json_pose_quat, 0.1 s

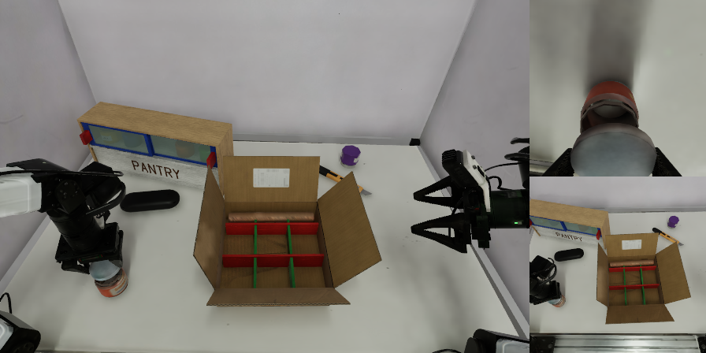R 188 -279 274, 31 85 -42, -94 35 2, 78. L 187 310 86, 4 -2 -100, 25 -97 3, 60. Camera -183 -18 678, 74 0 -67, 2 -100 2
{"right": {"position": [0.188, -0.279, 0.274], "rotation": [0.436, -0.479, 0.695, 0.313], "gripper": 0.078}, "left": {"position": [0.187, 0.310, 0.086], "rotation": [0.012, 0.991, 0.129, 0.019], "gripper": 0.060}}

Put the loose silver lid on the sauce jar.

{"right": {"rotation": [0.437, -0.480, 0.694, 0.312]}, "left": {"position": [0.187, 0.313, 0.077], "rotation": [0.001, 0.991, 0.136, 0.000], "gripper": 0.019}}
